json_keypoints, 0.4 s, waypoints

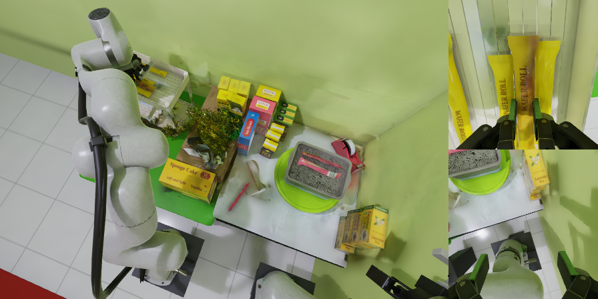R 149 -369 506, 25 -7 -97, -26 -96 0, 91. L 599 621 246, 1 0 -100, -100 9 -1, 24. Camera 107 26 1134, 33 12 -93, 34 -94 0
{"right": {"points": [119.0, -360.3, 622.3, 163.8, -315.3, 506.4, 134.6, -422.2, 506.6]}, "left": {"points": [598.6, 620.6, 366.4, 577.4, 622.9, 246.3, 621.1, 618.7, 246.6]}}

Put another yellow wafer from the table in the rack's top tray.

{"right": {"points": [119.2, -360.2, 622.3, 163.9, -315.1, 506.4, 134.7, -422.0, 506.6]}, "left": {"points": [596.4, 619.1, 369.0, 575.6, 621.1, 248.9, 619.0, 616.9, 249.2]}}
